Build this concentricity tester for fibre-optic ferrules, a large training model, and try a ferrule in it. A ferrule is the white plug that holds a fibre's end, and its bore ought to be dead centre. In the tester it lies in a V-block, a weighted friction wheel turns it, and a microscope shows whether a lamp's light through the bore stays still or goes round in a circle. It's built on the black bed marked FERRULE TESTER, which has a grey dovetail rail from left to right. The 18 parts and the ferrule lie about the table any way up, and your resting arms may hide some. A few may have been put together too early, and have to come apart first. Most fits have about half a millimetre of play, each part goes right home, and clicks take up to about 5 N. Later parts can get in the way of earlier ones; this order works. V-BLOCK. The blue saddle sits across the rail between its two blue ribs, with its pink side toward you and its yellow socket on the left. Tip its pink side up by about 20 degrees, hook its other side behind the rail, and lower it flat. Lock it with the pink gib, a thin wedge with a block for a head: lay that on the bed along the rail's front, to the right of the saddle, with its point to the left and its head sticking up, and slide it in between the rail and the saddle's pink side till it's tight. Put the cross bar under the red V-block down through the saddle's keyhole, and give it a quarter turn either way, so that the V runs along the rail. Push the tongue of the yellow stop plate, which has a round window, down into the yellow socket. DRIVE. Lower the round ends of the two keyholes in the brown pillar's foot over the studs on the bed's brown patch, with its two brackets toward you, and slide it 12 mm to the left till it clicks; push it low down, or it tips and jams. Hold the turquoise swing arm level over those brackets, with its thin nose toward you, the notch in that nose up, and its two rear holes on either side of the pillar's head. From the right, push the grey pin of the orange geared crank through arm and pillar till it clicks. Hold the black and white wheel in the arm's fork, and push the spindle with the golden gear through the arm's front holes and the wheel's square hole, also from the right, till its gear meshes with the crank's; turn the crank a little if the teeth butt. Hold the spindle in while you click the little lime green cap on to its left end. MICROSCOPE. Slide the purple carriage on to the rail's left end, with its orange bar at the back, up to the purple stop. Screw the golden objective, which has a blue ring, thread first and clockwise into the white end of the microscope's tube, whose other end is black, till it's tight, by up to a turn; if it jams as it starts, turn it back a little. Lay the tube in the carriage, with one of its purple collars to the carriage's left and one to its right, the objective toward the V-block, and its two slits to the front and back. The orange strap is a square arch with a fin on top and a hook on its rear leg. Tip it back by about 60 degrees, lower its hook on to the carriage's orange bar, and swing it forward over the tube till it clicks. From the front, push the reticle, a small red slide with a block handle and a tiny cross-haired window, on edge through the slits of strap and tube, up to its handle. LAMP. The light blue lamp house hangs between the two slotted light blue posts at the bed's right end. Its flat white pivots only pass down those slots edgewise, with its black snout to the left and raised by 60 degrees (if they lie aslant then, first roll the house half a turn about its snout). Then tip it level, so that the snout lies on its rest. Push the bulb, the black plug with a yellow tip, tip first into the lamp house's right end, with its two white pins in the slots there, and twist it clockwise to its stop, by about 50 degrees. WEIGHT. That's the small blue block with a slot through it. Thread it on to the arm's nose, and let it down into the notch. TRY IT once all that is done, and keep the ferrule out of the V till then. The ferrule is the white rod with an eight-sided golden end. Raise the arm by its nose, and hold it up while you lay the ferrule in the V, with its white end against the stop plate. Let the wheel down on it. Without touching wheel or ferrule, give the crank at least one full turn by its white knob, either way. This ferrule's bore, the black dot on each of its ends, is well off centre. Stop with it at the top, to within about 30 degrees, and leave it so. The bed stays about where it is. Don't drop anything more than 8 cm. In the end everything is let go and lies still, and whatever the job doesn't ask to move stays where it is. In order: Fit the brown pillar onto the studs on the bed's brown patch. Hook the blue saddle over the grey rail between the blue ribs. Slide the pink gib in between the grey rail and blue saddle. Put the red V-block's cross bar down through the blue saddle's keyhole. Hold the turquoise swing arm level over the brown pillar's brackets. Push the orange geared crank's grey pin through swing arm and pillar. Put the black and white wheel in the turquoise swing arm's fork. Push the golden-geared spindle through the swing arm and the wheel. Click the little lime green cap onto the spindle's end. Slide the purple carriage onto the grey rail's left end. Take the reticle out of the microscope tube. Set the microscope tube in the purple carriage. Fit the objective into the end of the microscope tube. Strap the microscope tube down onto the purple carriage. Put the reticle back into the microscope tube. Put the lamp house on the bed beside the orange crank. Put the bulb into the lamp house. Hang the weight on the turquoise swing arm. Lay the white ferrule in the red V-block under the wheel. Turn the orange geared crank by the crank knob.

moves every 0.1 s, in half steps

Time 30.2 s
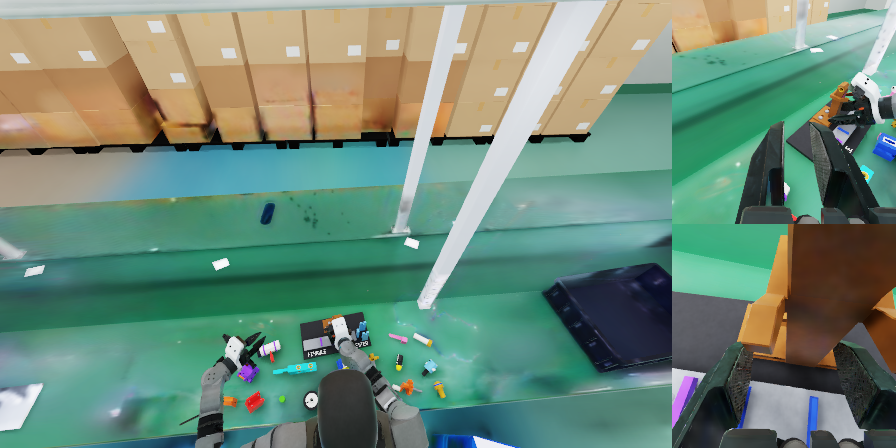C549 R499777355473558577594500533054e541744286 L442727328558523578581499441017e429715248

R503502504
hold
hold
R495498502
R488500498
